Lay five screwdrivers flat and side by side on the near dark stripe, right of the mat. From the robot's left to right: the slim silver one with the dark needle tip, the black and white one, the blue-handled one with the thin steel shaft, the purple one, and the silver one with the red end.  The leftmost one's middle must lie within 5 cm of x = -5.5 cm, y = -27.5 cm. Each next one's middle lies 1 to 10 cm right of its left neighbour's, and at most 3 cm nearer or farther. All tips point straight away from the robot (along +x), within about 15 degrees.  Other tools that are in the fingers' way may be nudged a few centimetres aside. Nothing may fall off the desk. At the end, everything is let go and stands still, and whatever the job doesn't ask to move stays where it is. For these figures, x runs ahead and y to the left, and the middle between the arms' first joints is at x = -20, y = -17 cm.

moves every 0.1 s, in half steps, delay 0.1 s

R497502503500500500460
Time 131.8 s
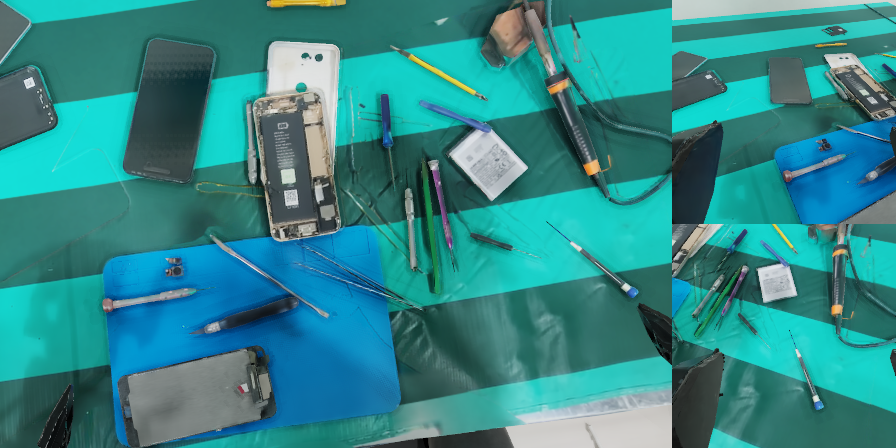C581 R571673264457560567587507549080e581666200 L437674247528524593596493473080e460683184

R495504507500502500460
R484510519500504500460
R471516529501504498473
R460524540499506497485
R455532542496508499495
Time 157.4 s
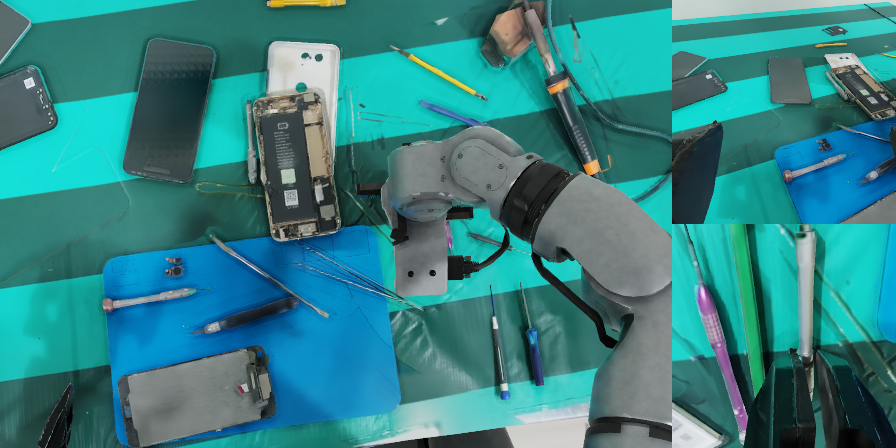C581 R519718285500600500400500496008e553652264 L437674247528524593596493473080e460683184

R504506495498500499493
R502504494498500499493
R502494494
R501482496
R503464497
R496446499
R493438497
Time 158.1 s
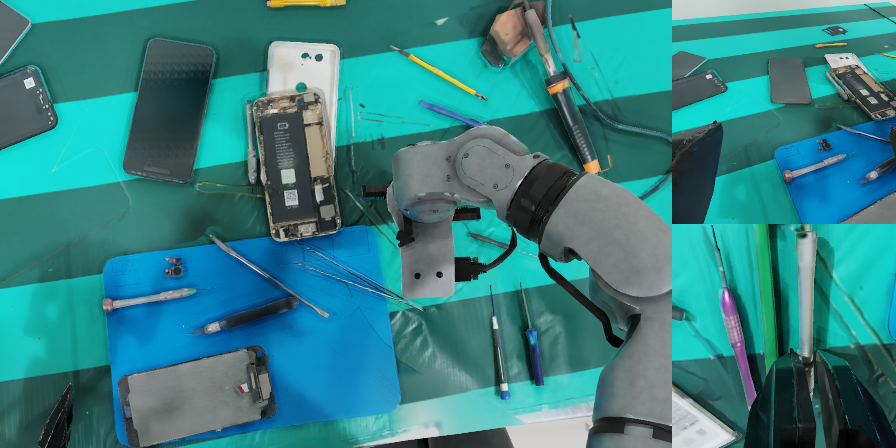C581 R521716285503600499400503495007e555650264 L437674247528524593596493473080e460683184

R491440490
R498454478500498504493
R502464468
R509476452500496504493
R514486439499494504493
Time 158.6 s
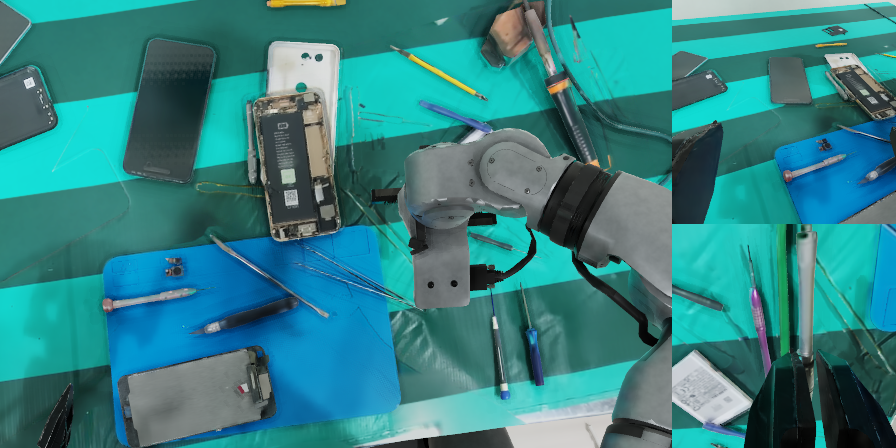C581 R523707281502600500400502495007e561646262 L437674247528524593596493473080e460683184

R521494420499492504493
R528498410501492503493
R532506405503490503493
R530512404505490504493
R525518422503490503493
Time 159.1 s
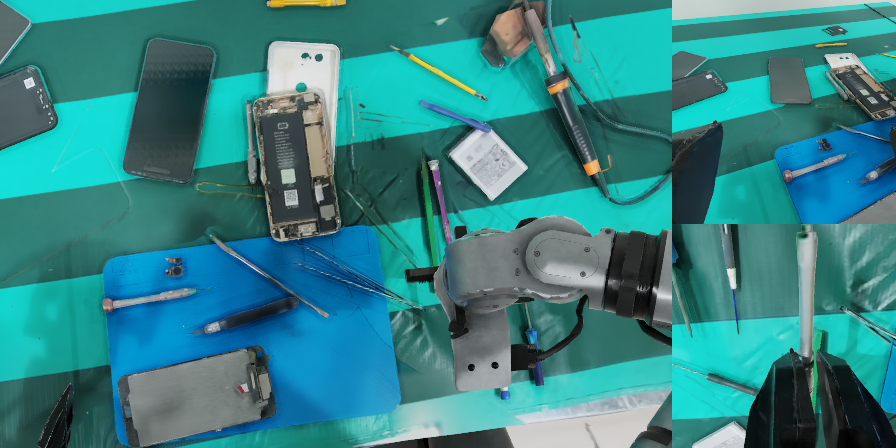C581 R531708262502600497400502491007e573645256 L437674247528524593596493473080e460683184

R517520440503492503493
R509516467504494501493
R506512481
R501506492
R500502494
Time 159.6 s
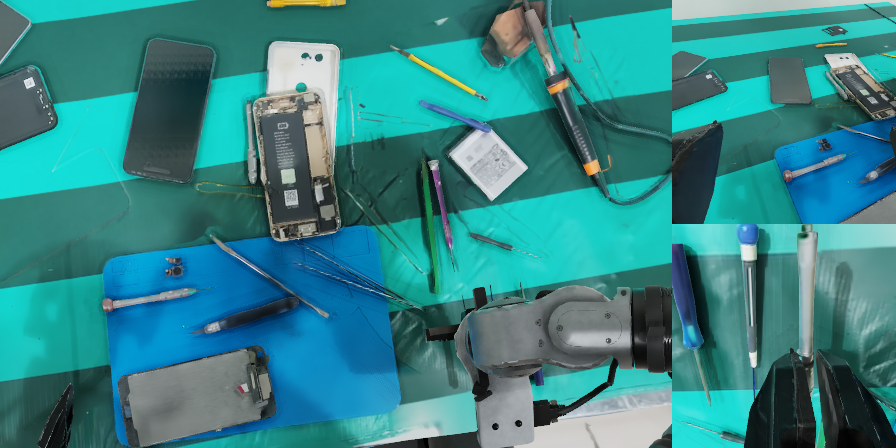C581 R535712252501600499401501487007e577648251 L437674247528524593596493473080e460683184

R500500496
R498500495
R500498496
R500498496
R500498496
hold
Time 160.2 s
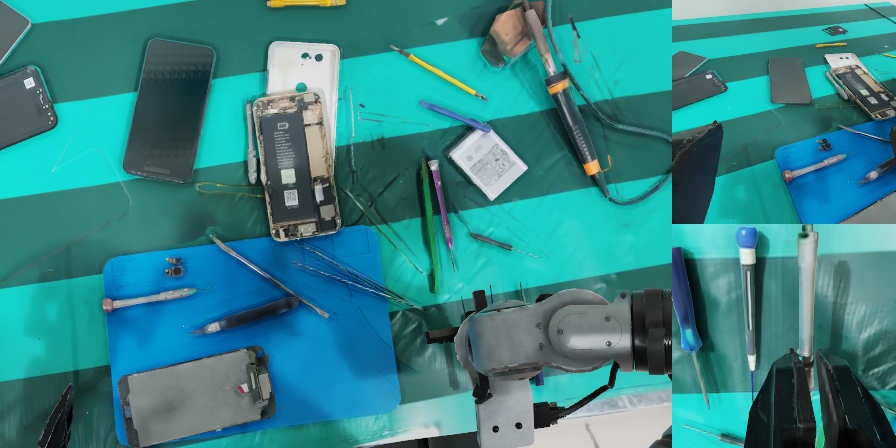C581 R535712252501600499401501486007e578648251 L437674247528524593596493473080e460683184

hold
hold
R500508500
R500516500
R499526502
R501532503
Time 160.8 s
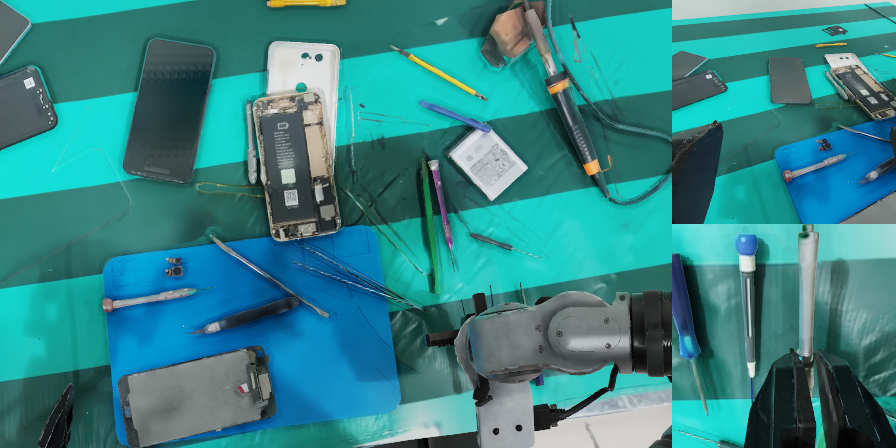C581 R535713251501600499401500486007e578649251 L437674247528524593596493473080e460683184

R501530503
R501526503
R499518502
R499512502
R501508503500500500514
